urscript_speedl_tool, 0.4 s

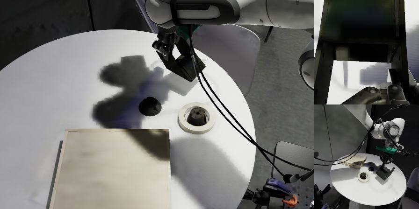R 33 757 823, -1 100 0, -61 -1 -79, 6. Camera 884, 0 77 64, 100 0 0

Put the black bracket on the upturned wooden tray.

speedl(in_tool([0.000, 0.001, -0.001, 0.00, -0.01, 0.00]), a=5)
rq_move(254)
